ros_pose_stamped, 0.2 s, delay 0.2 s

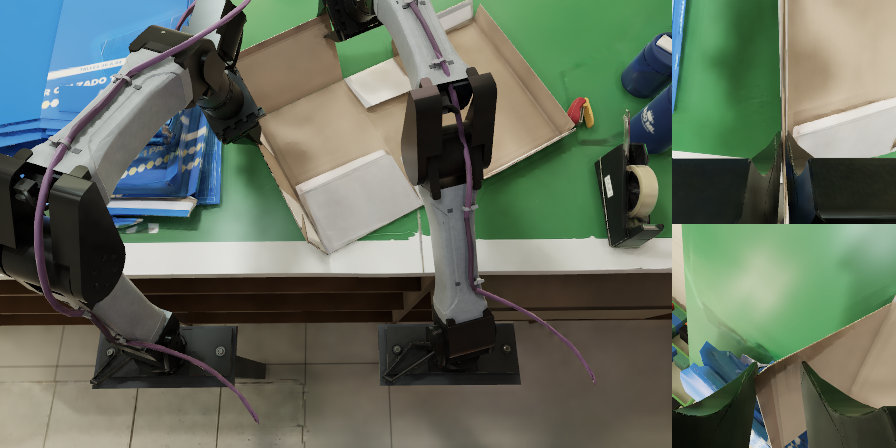R 560 -34 113, 48 24 -84, -76 -37 -54, 32. L 333 87 110, 25 -13 -96, 42 -88 23, 2. Camera -50 -43 796, 32 0 -95, -1 -100 0
right_pose: {position: {x: 0.5596, y: -0.0343, z: 0.1131}, orientation: {x: -0.814, y: 0.508, z: -0.146, w: 0.239}}
right_gripper: {position: 0.0316}
left_pose: {position: {x: 0.3334, y: 0.0875, z: 0.1096}, orientation: {x: 0.963, y: 0.229, z: 0.108, w: 0.093}}
left_gripper: {position: 0.0020}

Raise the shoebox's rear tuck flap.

right_pose: {position: {x: 0.5499, y: -0.0394, z: 0.1230}, orientation: {x: -0.811, y: 0.506, z: -0.157, w: 0.247}}
right_gripper: {position: 0.0164}
left_pose: {position: {x: 0.3263, y: 0.0829, z: 0.1075}, orientation: {x: 0.965, y: 0.224, z: 0.097, w: 0.100}}
left_gripper: {position: 0.0000}
